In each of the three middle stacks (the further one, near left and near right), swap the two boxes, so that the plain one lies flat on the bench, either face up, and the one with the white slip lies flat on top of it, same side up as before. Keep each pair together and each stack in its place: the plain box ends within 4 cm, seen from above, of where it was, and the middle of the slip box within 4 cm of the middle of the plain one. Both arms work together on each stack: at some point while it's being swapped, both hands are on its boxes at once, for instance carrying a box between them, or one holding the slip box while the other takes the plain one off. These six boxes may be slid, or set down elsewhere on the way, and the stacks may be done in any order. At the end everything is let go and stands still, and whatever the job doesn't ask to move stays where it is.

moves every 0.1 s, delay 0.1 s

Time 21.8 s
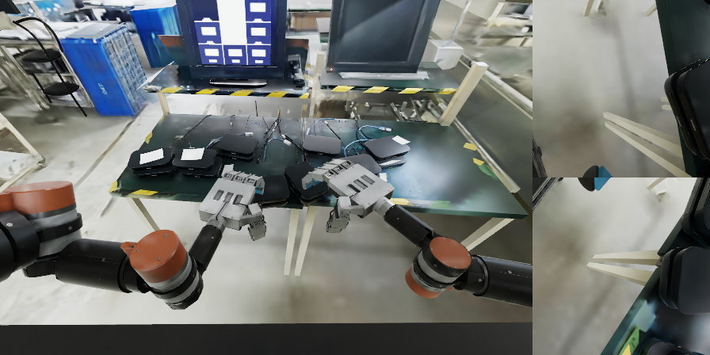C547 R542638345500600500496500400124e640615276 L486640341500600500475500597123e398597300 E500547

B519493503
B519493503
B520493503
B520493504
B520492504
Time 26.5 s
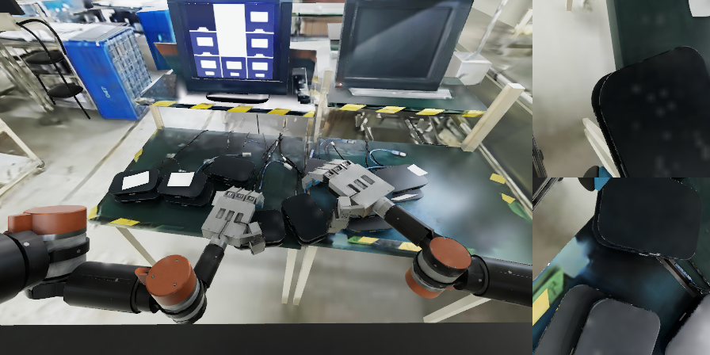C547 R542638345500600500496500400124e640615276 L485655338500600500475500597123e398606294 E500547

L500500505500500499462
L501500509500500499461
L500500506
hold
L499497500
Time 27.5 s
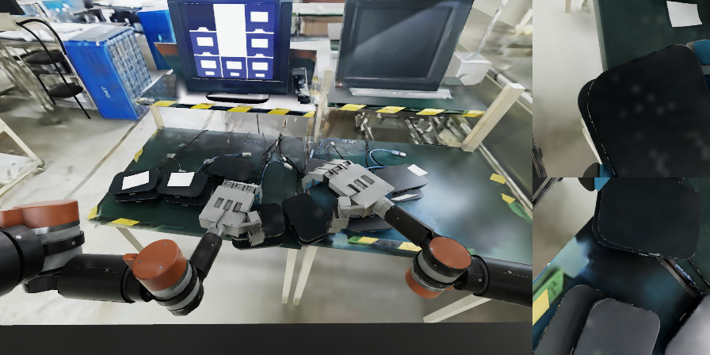C547 R541638345500600500497500400124e638615277 L484645341500600500475500597091e395604296 E500547

R458499494e461509509 L466481530500493500500
R444499491e447509511 L455493540501492499500
R437500489 L449499544500491500500
R436501490 L448500545500491500500
R438504489500498500500 L450499543500491500500
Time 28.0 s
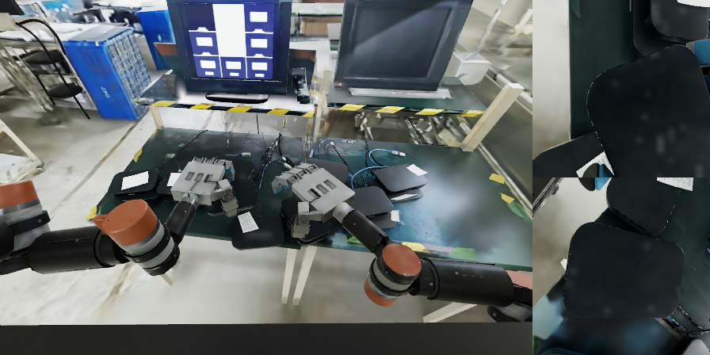C547 R515638341500600500497500400124e616618282 L463638360501600500462500592091e382597301 E500547

R442508490 L452499540500491500500
R460508493 L467499528501494500500
R475505495 L480500517500497500500
R488503498 L490499508
R498500499e499496504 L498499502
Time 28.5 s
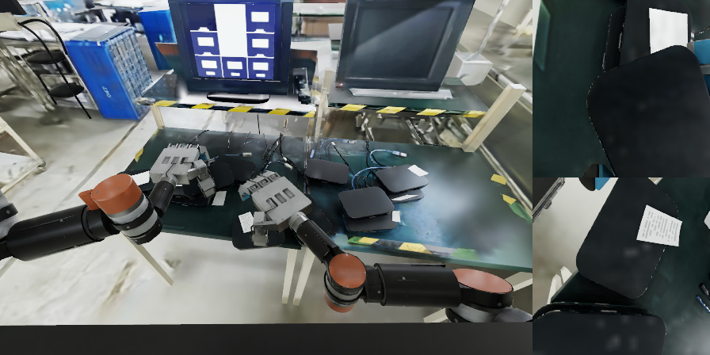C547 R493642338500600500498500400124e596616282 L445638375501600500452501588091e372593302 E500547

Re501496505
hold
hold
hold
R500510501
R501519501
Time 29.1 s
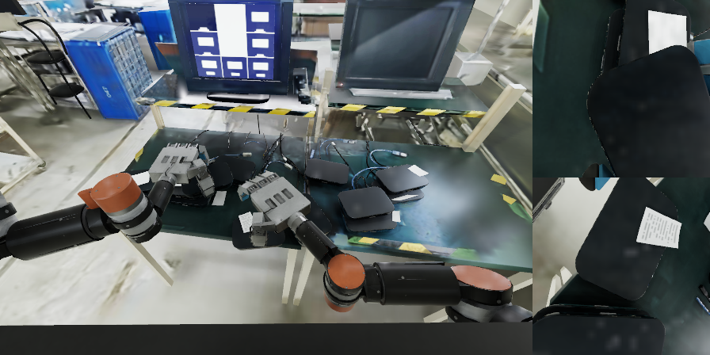C547 R493642338501600500498500400124e596616283 L445638375501600500452501588091e371593302 E500547

R502530500
R501537500
R502533500
R502527500
R501517500e498498502
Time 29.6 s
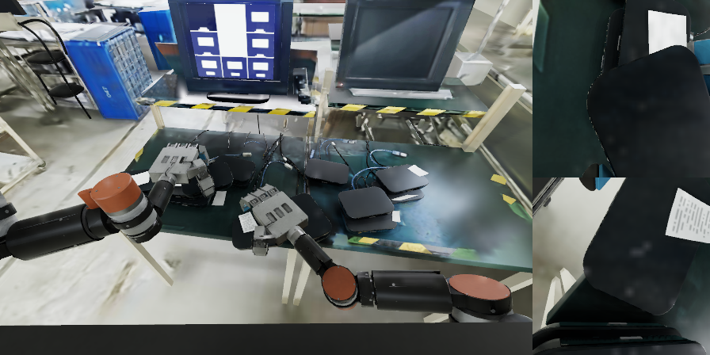C547 R493658338500600500498500400125e596618280 L445638375501600500452501588091e371593302 E500547

R500508500e499496504
R500503500
hold
hold
hold
R499500504499500500461
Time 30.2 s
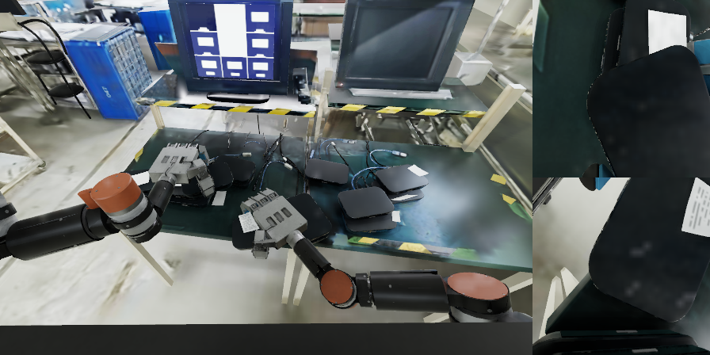C547 R493662338500600500498500400125e595618281 L445638375501600500452501588091e371593302 E500547

R497500509499500500461
R498499506
hold
R500497500
R500494500
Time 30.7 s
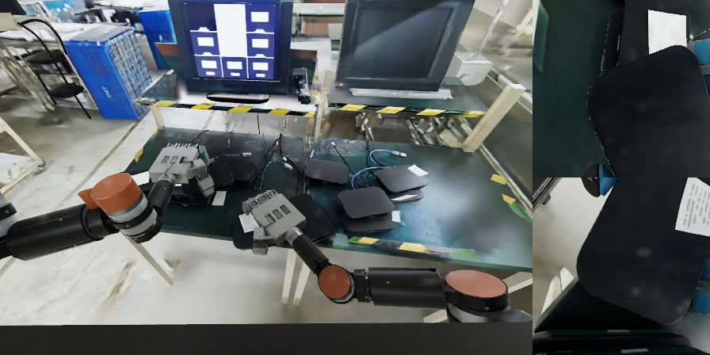C547 R493662340501600499498499400089e595617282 L445638375501600500452501588091e371593302 E500547

R500479501
R500466501 Le500507497
R499458500 Le500508496
R500454500
R511463501e512488515
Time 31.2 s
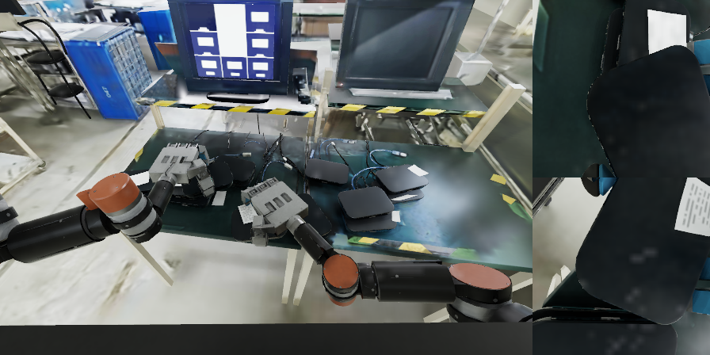C547 R493647340501600499498499400089e597615284 L445638375501600500452501588091e372595301 E500547

R523474501e523492513
R541488502501501500500 L510500492500502500500
R554497503 L519500484500503500500
R560501503499501500500 L533500473500506501500
R561501503 L545500464500509501500
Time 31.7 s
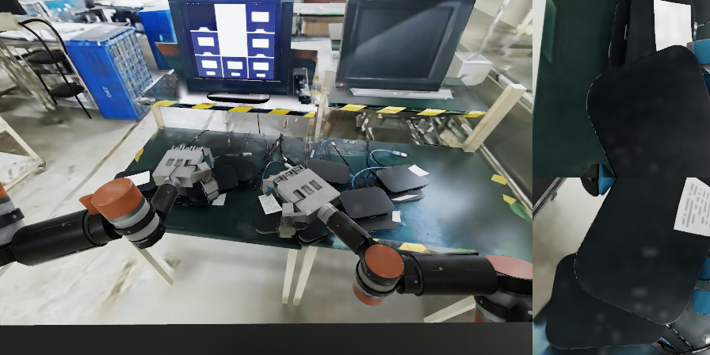C547 R513637341500600500498500400089e615613286 L451638370500600500455500589091e375596301 E500547

R559501503500502500500 L548501461500509500500
R558501503 L549503460500509500500
R540501502 L547507462500509500500
R526501503 L545511463500508500500
R511500501 L532510474500506500500
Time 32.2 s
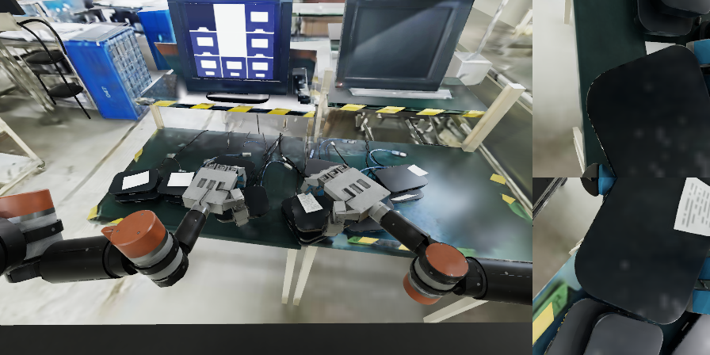C547 R539638341500600499496499400089e639613279 L476640350499600500470499596091e389601299 E500547

R503500500e500505493 L520508483500504500500
Re498506494 L509504492
L502501498
hold
hold
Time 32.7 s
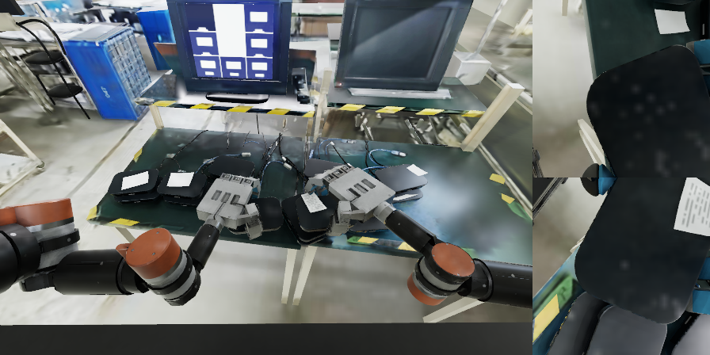C547 R541638341500600499496499400089e641614277 L484643343499600500475499597091e395605296 E500547

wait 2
L500509500
L500518499
L500528499
L500534499
L499531499
L499527499
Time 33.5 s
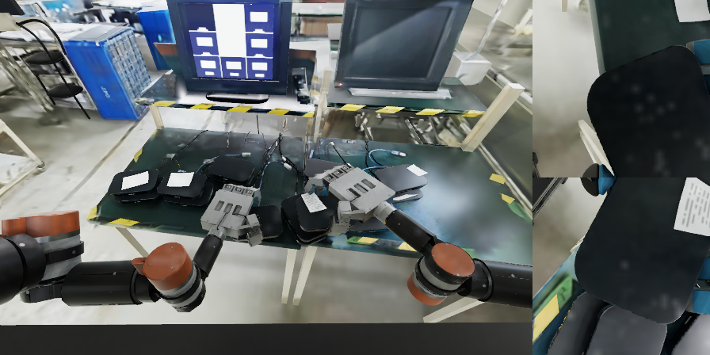C547 R541638341500600499496499400089e641614277 L484656344500600501475499597091e395609292 E500547

L500516499
L500508499e499508493
L500503500e498506494
hold
hold
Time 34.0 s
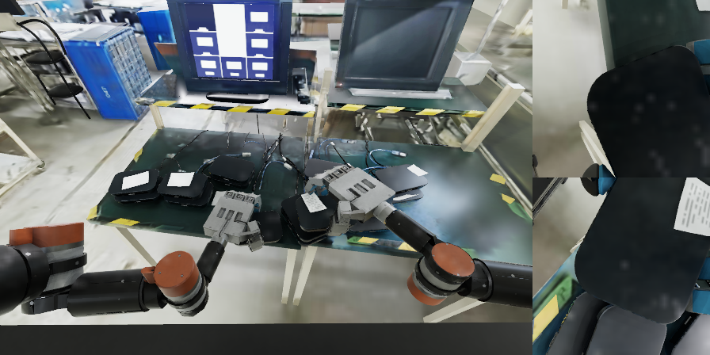C547 R541638341500600499496499400089e641614277 L484662343500600501475499597091e396613289 E500547

hold
L499500497499500500540
L499500495499500500540
L500499496500500499518
L500498496
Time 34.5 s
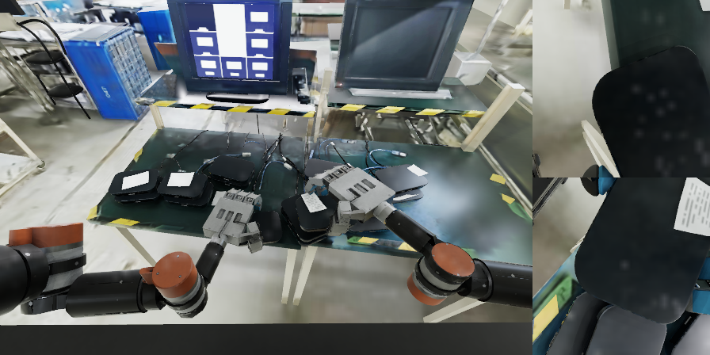C547 R541638341500600499496499400089e641614277 L484662342500600500475500597118e395613288 E500547

Re498505495 L500485498
Re497507494 L500472499
R495500500 L496461504
R490499500 L492455508500499500500e492486513
R468499501 L476460523500495500500e484483515
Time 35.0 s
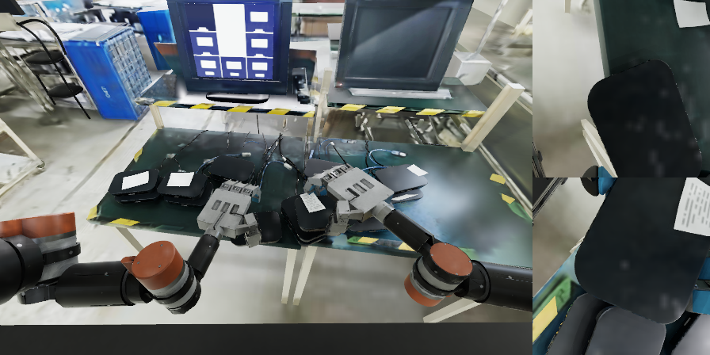C547 R540638342500600499496499400089e637616276 L482649342500600500475500597122e392609293 E500547

R448500502 L461469536500492499500
R435499501 L451482544501491500500
R430499501 L447495547501490500500
R430501501 L446500547500490500500
R433504500 L447500545500490500500e472482507
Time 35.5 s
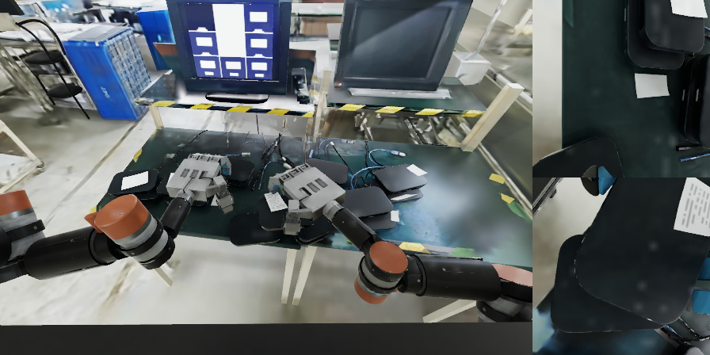C547 R510638343500600499495499400089e611616284 L459638363500600500460500592122e379601299 E500547

R452504500 L462499532500493500500e482485505
R470503500 L476498520500496501500
R486502500 L489500509
R496500499 L498500502
Re503497504 L500500500
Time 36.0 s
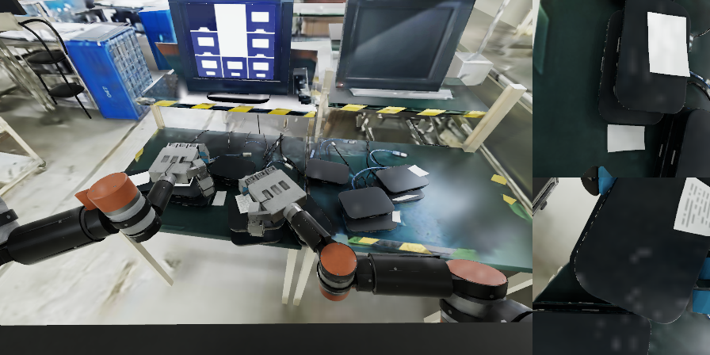C547 R491640343500600499496499400089e593613285 L445638376500600499452501588122e371596301 E500547

Re503497504
hold
hold
hold
R501510500501499500500
R501521500
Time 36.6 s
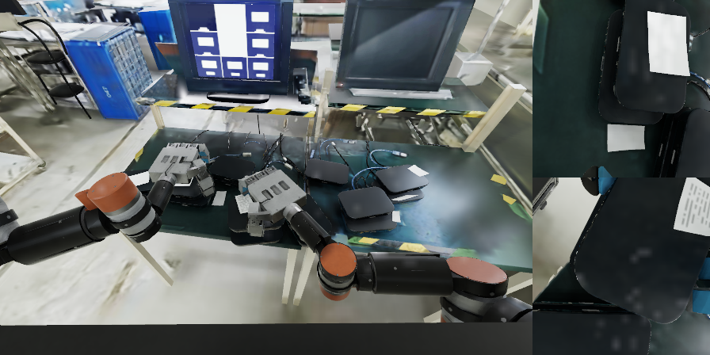C547 R491641343500600500496500400089e593612286 L445638376500600499452501588122e371596301 E500547

R501528500
R501531500
R501521500e501500500
R501511500e501497503
R500504501
